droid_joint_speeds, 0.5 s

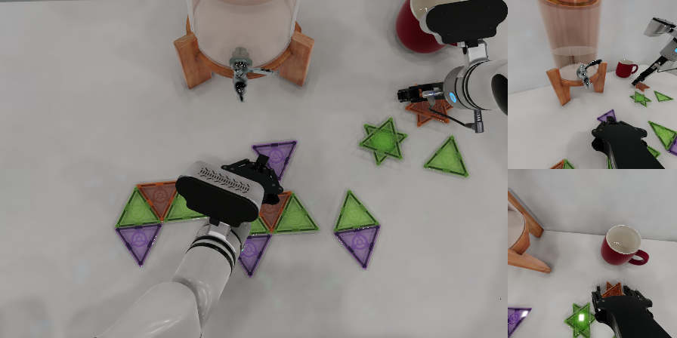R joints 54 88 -146 -38 83 41 14, 502 -289 31, 35 2 -94, 6 -100 0, 62. L joints -31 -118 149 77 22 -41 -73, 412 -24 52, 69 -37 -62, -47 -88 0, 0. Camera 169 14 928, 26 -3 -97, -11 -99 0

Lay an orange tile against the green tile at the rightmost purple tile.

[0.00, 0.02, -0.01, -0.02, -0.01, 0.02, 0.03, 0.00, 0.00, 0.00, 0.00, 0.00, 0.00, 0.00, 0.00, 1.00]
